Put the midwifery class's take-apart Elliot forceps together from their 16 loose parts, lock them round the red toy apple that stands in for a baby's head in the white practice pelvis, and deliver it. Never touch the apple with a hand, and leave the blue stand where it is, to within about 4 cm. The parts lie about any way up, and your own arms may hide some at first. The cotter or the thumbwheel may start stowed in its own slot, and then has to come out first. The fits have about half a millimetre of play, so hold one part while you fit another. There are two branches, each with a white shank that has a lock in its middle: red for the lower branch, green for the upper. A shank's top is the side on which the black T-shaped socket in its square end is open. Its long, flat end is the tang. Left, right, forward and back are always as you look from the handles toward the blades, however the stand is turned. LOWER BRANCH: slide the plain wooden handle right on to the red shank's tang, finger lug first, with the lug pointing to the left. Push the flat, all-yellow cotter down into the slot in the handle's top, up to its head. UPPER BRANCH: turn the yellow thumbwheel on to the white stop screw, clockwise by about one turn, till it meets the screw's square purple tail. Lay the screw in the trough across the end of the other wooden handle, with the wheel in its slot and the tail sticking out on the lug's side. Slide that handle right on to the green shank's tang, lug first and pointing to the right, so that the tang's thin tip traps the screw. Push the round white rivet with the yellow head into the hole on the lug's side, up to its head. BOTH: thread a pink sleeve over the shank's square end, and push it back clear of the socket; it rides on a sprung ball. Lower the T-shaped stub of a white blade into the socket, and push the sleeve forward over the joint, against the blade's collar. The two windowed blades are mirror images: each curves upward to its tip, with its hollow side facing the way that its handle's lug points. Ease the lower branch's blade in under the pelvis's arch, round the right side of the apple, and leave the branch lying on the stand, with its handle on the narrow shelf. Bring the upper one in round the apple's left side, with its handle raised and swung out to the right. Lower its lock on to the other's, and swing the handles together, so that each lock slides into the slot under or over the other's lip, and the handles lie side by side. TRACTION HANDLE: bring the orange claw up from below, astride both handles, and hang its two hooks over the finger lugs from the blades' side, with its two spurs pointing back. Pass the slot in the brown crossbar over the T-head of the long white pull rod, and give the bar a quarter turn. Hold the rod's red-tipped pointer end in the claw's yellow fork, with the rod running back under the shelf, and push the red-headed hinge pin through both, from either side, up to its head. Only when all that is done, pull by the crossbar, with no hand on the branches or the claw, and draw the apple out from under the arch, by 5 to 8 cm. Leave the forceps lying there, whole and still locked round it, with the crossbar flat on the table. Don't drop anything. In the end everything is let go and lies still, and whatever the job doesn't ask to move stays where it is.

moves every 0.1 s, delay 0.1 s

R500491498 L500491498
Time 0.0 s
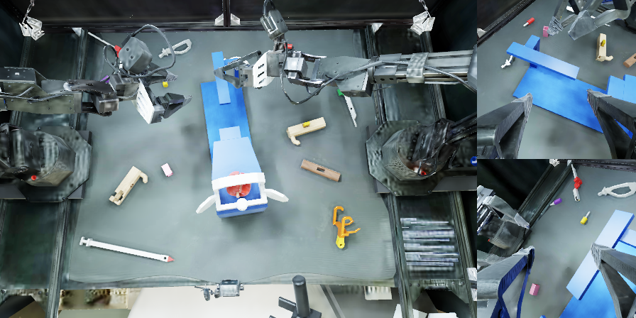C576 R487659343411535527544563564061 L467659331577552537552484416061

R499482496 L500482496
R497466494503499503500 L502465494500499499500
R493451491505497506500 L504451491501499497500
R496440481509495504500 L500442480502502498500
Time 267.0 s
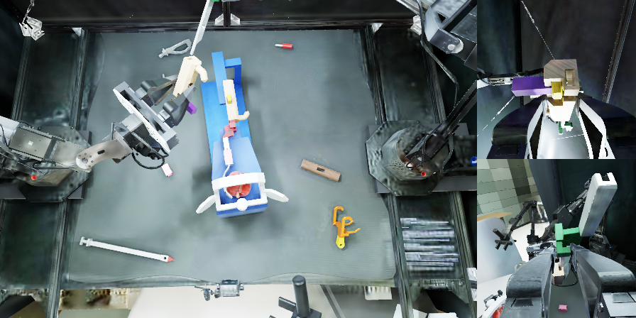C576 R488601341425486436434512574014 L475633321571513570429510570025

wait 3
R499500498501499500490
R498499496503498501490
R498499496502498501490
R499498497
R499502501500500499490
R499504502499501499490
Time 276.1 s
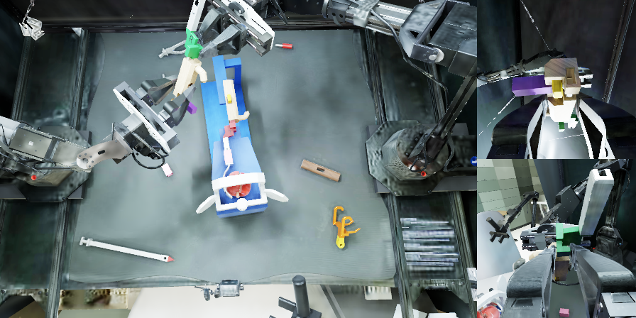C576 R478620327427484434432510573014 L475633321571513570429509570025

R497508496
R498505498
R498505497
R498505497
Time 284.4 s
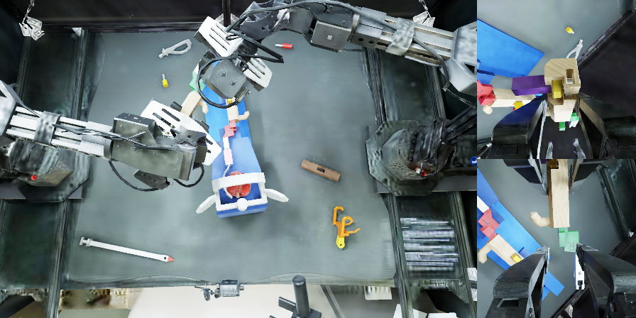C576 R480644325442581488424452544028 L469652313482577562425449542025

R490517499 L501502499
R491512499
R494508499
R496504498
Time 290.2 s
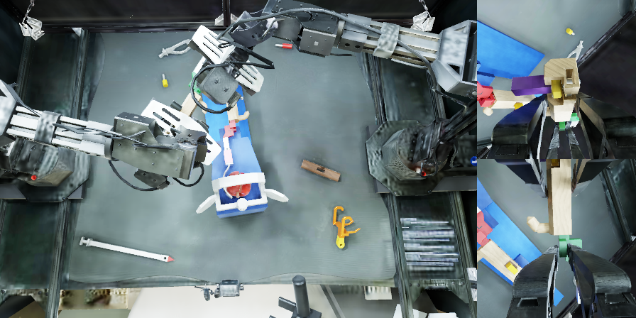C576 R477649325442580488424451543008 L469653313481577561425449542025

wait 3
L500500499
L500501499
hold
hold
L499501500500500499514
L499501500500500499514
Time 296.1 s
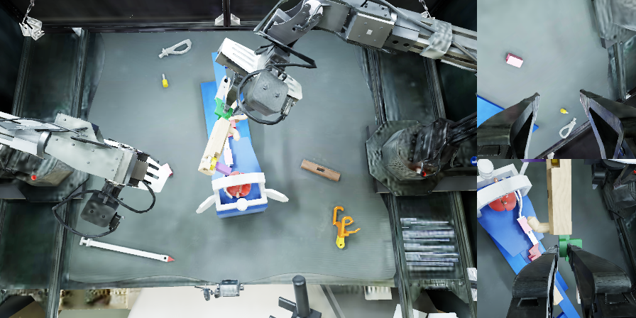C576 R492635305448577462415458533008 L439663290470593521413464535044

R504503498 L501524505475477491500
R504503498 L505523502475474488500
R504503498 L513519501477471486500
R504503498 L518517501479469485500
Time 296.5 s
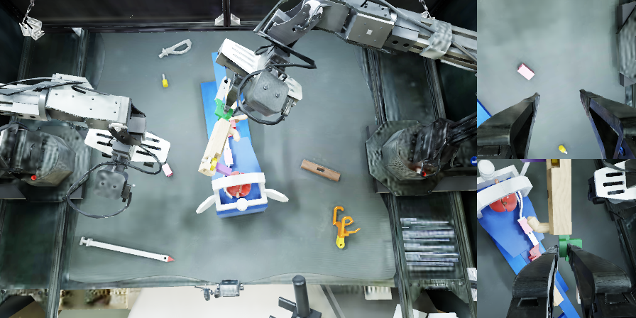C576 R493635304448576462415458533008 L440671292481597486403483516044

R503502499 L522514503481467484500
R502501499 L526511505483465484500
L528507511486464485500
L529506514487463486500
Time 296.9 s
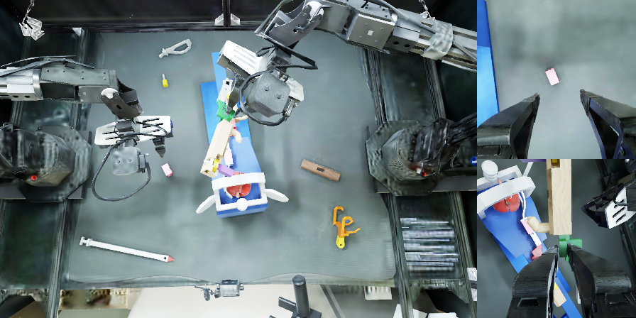C576 R493635304449577462415459533008 L449675294515592464404505474044

L530504520488462486500
L530503525489461487500
L527502531490460488500
L525501534491460489500
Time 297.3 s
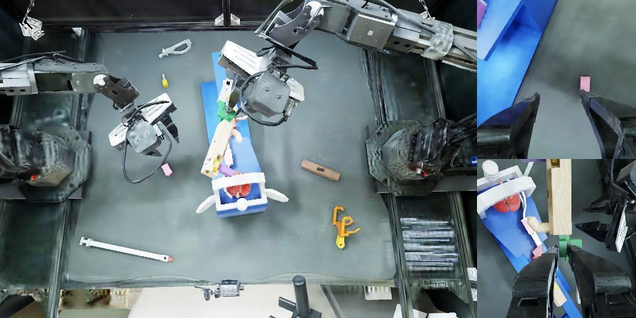C576 R493635304449577461415459533008 L459676302546583467427514433044

L522502538491460490500
L519502542492460491500
L514503546492460492500
L511504548492460492500
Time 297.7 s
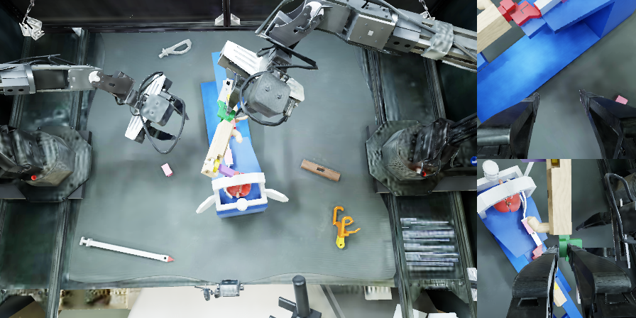C576 R494635304449577461415459533008 L466676316566574487467513406044

L505507550492459493500
L501509551492459494500
L495512551493460496500
L491513551493460496500
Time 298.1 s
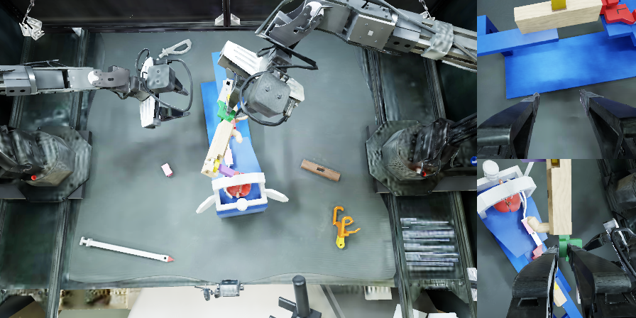C576 R494635304449577461415459533008 L467677330573567511510506401044

L487514550495460496500
L488512544497467496500
L487512532496473500500
L482514531495470501500
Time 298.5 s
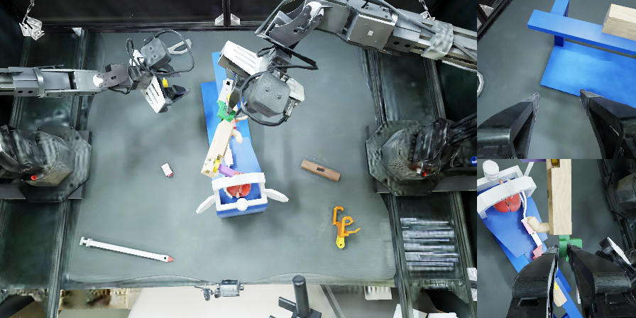C576 R494635304449577461415459533008 L463679347566564540553499415044

L478517536493462499500
L476517535495458498500
L477515530497460499500
L478514523499461500500
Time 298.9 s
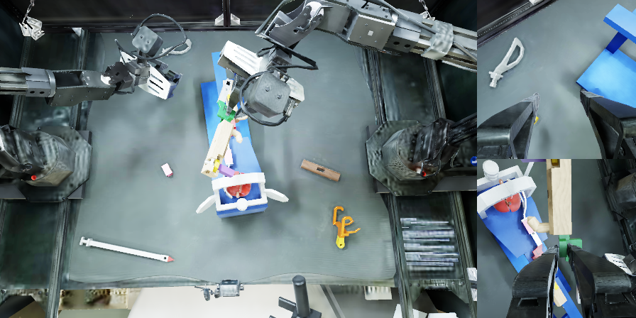C576 R494635304449577461415459533008 L455684357546566559583492444044

L478515517500460501500
L480516506502460503500
L483517496503461504500
L489517482504465506500
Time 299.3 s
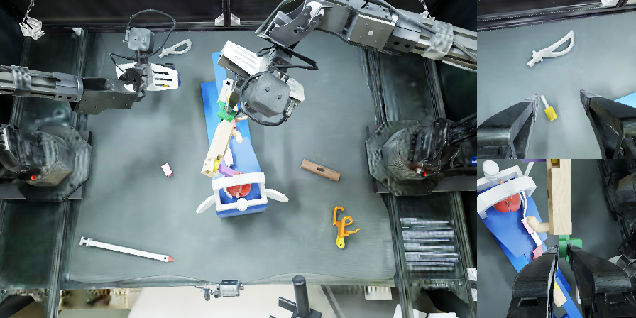C576 R494635304449577461415459533008 L447689362512567574599493491044

L494517473504467508500
L498517477503478507500
L499518487503486505500
L499512496502493503500
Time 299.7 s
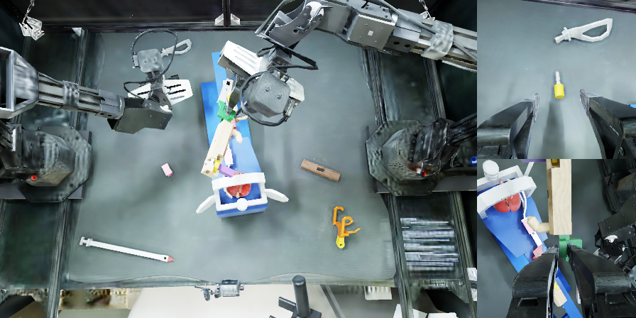C576 R494635304449577461415459533008 L445696354480564574596500526044

L500505500501497502500
hold
hold
hold
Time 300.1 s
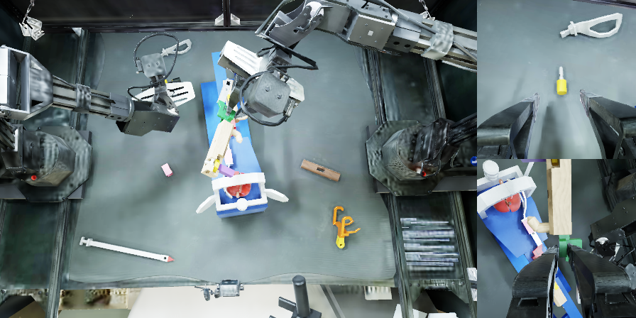C576 R494635304449577461415459533008 L445697354477563574596501529044

hold
hold
hold
hold
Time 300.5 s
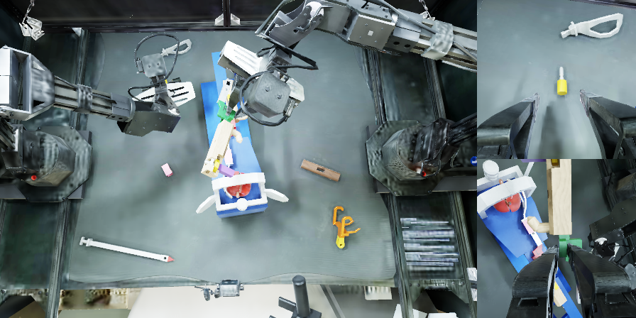C576 R494635304449577461415459533008 L445698354476563574596501529044

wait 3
L501507504501501500491
L501515507501503500491
L499517508500503500495
L495516510
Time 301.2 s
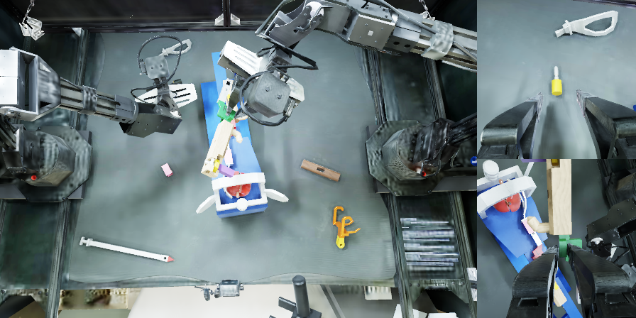C576 R494635304449577461415459533008 L447700355479562576597500526036

L491515511
L490514512
L491510508
L492506505
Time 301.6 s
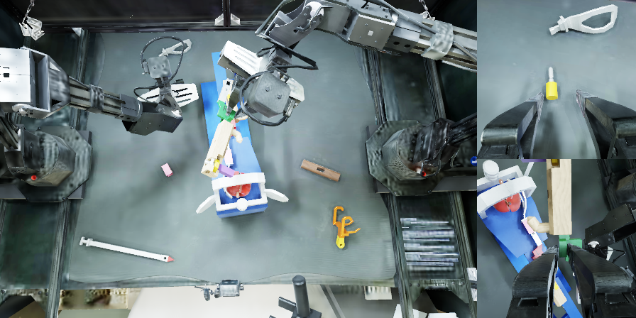C576 R494635304449577461415459533008 L447704358481562576597500525036

L492503503
L492503503
L492503502
L492503502
L492503502
L492502502
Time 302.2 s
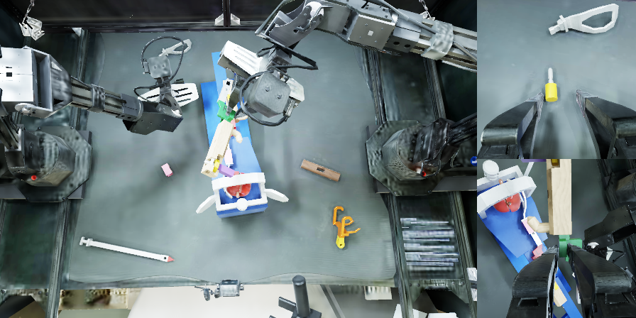C576 R494635304449577461415459533008 L447705358481562576597500525036

L493502502
L496501501
hold
hold
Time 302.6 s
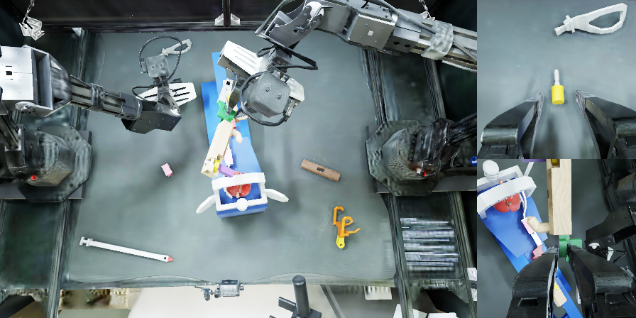C576 R494635304449577461415459533008 L445705358479562576597501526036

hold
L501499500500500500464
L500499500500500500464
L500500500500500500478
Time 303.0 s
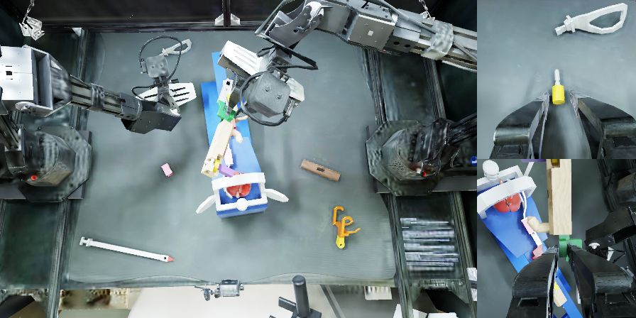C576 R494635304449577461415459533008 L445705358479562576597501526018

L500500500500500500489
L500500500500500500489
L501500500500500500489
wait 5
R502499505499506498493
R503498510498512497493
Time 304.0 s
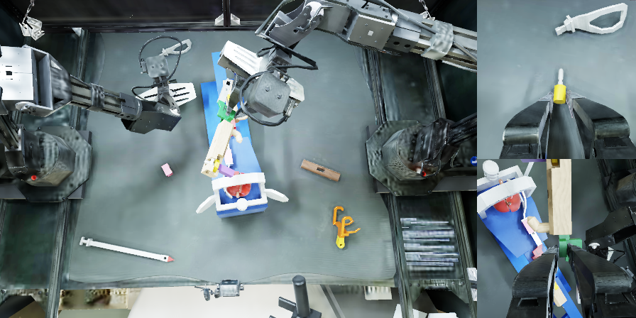C576 R494635304449577462415460534008 L445705358479562576597501526013

R506495517497519496493
R508495521497523495493
R510494527496529496493 L500490500
R511494531495532496493 L500481500
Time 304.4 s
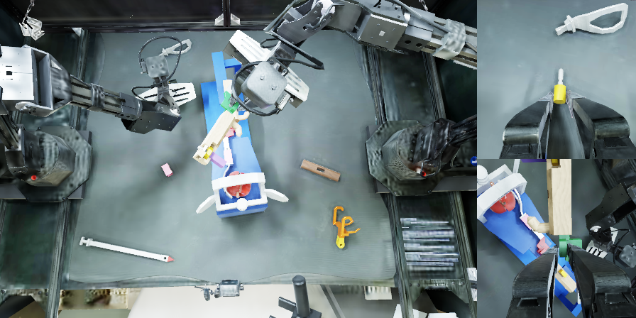C576 R496633309445578472425467558008 L444705358478562575597502526013

R512493532494534497493 L507469497502501498490
R512492533493534498493 L514462493504502495490
R512491533493534501493 L527454484507504492490
R512492533493533502493 L538449475509506490490
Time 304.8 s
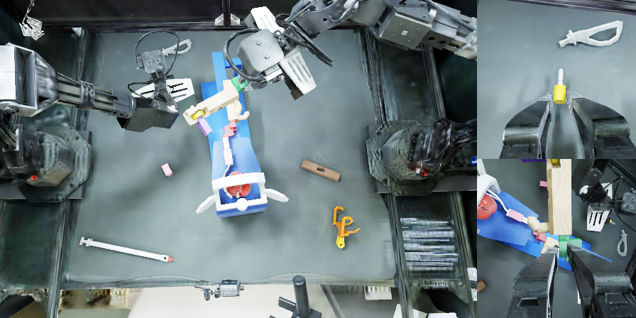C576 R499630318439578487450476583008 L445697358478560577596501527013

R511492531494531503493 L541445467509507488490
R511492528494528503493 L540442463509507486490
R509494524495523503493 L534441460508507485490
R507495521496519503493 L531440458508506484490
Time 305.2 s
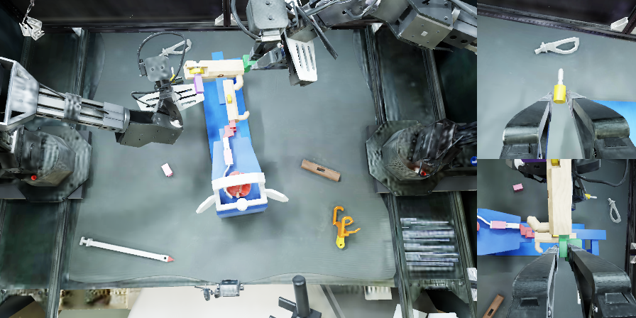C576 R503627327435576502484484598008 L456681348489553584597488520013

R504499514498511502493 L526439456507506483490
R502500510500505501493 L522438455507506482490
R500501506 L518439453506506481490
R501501506 L515439452505506479490
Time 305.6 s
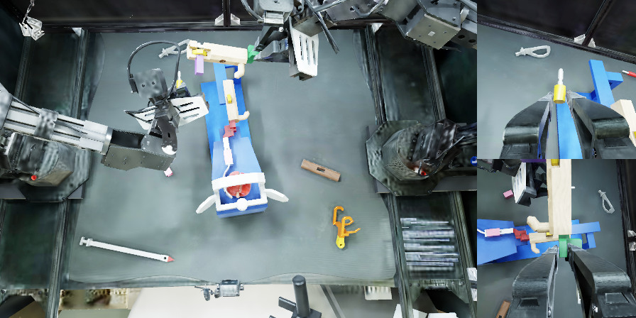C576 R504625330434575507496487599008 L465660332504544590594468512013

R500501506 L515441450504506477490
R500501506 L515443448503506475490
R500502506 L521446448503507472490
R500502506 L526447448502508469490
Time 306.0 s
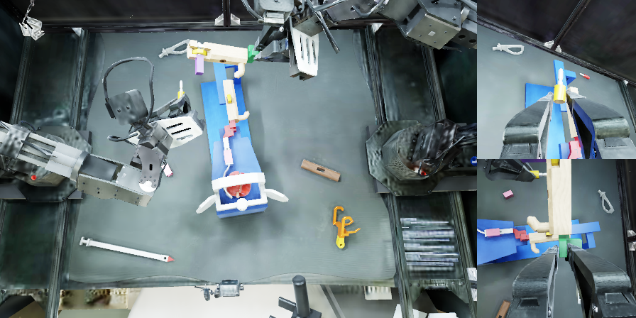C576 R504625330434575507496487599008 L470643316520535591582443504013

R500502506 L534450452502508466490
R500502506 L541453457501508465490
R500502505 L543467484501506470490
R500502503 L542477508501504474490
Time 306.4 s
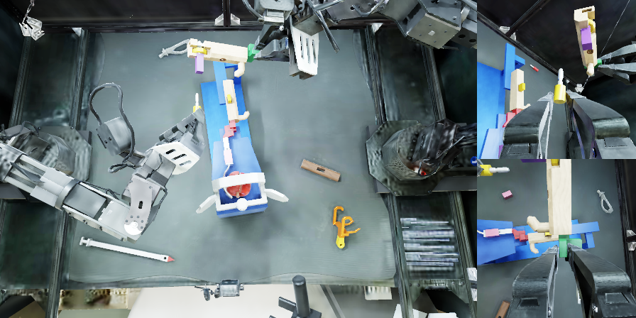C576 R504625330434575507496487599008 L483629303538521590553415498013

R500503504 L532489526501501483490
R500502503 L522495533501500490490
R500501504 L512495529501501495490
R499501503 L506496522
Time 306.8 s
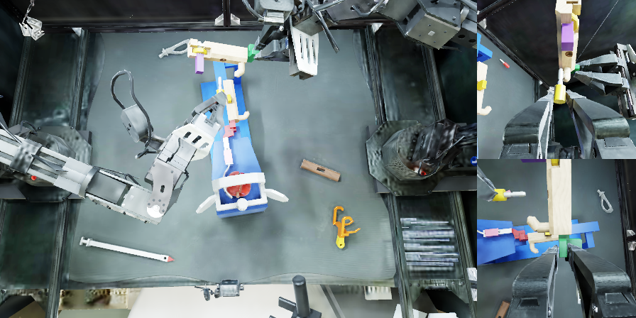C576 R504626330434575507496487599008 L491628314540515591540408497013

R500501503 L503494512
R500501503 L501491505
R500501504 L500490500
R500501503 L500489500
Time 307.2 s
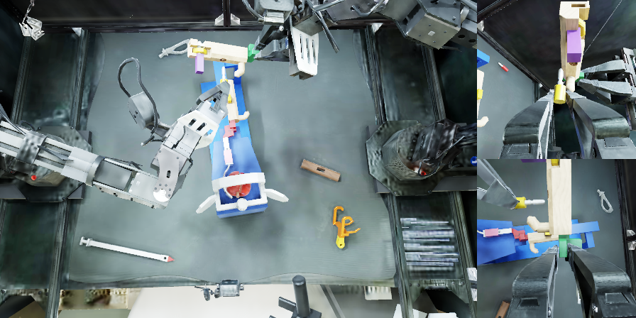C576 R504626330434575507497487599008 L492629317540515591541409497013

R499501503 L500490500
R500501503 L499493500
R500501503 L499493500
R500501502 L500494500
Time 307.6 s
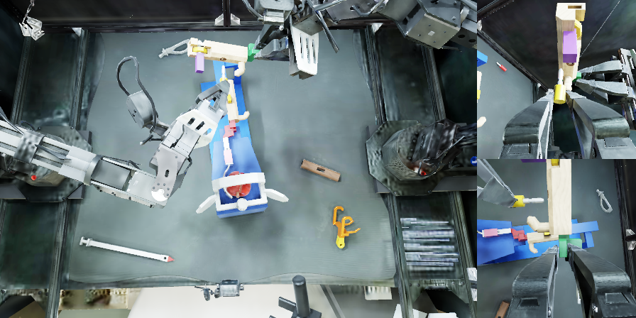C576 R504626331434575508497487599008 L491628317541514590540408496013

R499501502 L500494500
R499501502 L500495500
L500495500
R499501502 L500494500
L500495500
L500494500
L500494499
L500494499
L500494500
R499500500 L500493498501501499490
R499500499 L500493496502502499490
L500492495503503499490
L500492494503504499490
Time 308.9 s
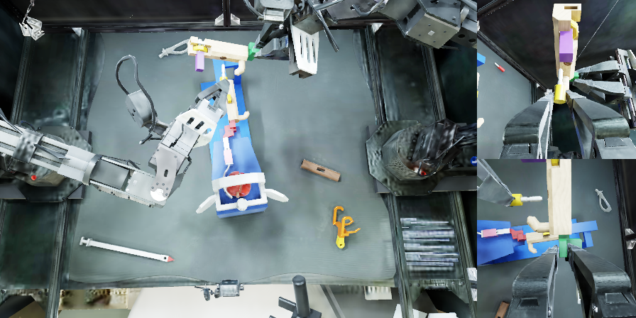C576 R504626331434575508498487599008 L491627317541513590539408495013

L500493494502503500490
L501495494
L501497497
L500497501500500500490
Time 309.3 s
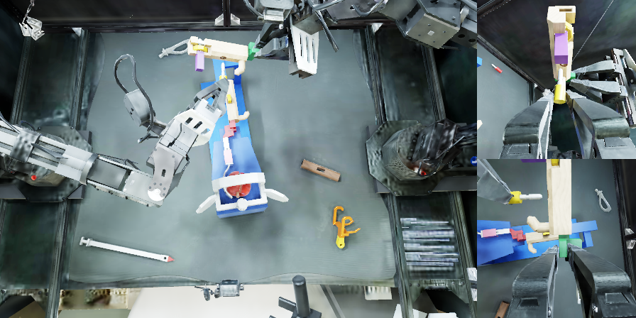C576 R504626331434575509498487599008 L491626317542511590539408493013

L500497501
L500496500
L500496500
L500497500
L500497500
L500496500
L500497500
L500496500
L500497500
L500496500
L500497500
L500496500
L500496500
L500496500
L500497500
L500497500
L499496500501501499490
L499496502
L499496501
L500498501
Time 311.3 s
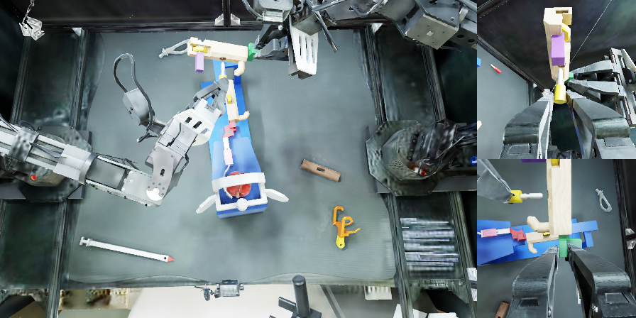C576 R504626331434575508498487599008 L491625317543511590539408492012

L500498500
L500498501
L500498500
L500498501
L500498501
L500497501
L500498501
hold
hold
L500498500
hold
hold
L500498500
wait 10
L500499501501501499490
L499499501
hold
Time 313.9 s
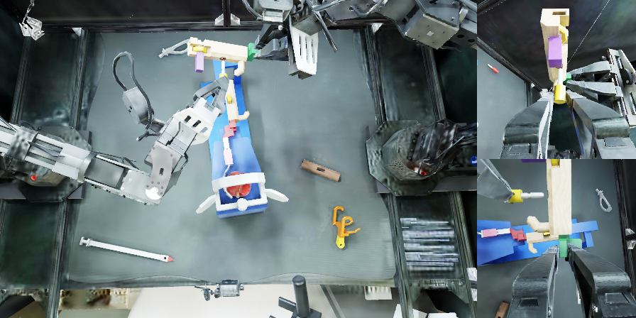C576 R504626331434575508498487599008 L491625318544509589538408491012

hold
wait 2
L500500503
L500500505
L500500507
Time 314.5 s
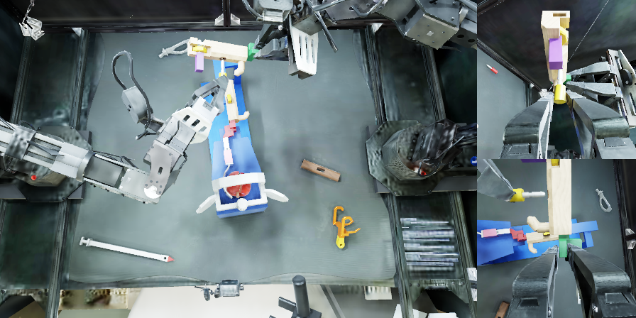C576 R504626331434575508498487599008 L491625318544509589538408491012

L500499507
L501500505
L500499503
hold
